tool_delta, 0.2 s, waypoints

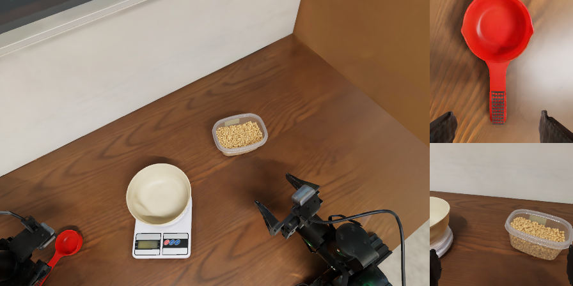R 137 604 206, -62 10 77, 77 -9 63, 90. L -417 700 63, 8 99 12, 85 0 -53, 60. Camera 792, 0 88 48, 100 0 0

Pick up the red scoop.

R500500500 L502500508499500501499
